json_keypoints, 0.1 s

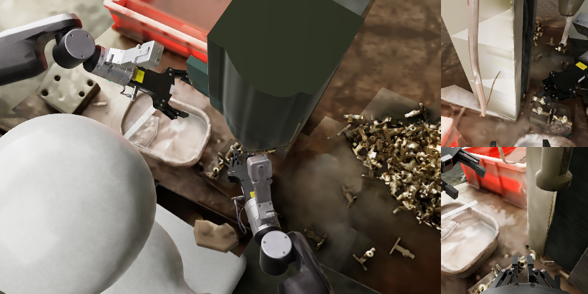R 337 -75 81, 63 68 -39, 71 -70 -7, 13. L 362 83 150, 29 -77 -57, -94 -35 -1, 68. Camera 84 -183 1167, 21 14 -97, 54 -84 0
{"right": {"points": [262.1, -156.0, 127.6, 325.5, -63.4, 82.0, 348.7, -86.2, 79.6]}, "left": {"points": [327.2, 175.9, 217.8, 320.5, 68.1, 149.3, 403.2, 98.8, 149.9]}}

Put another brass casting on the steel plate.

{"right": {"points": [261.2, -154.9, 127.9, 328.9, -66.7, 81.8, 343.3, -80.8, 80.2]}, "left": {"points": [327.2, 176.0, 217.8, 320.6, 68.2, 149.2, 403.6, 99.1, 149.8]}}
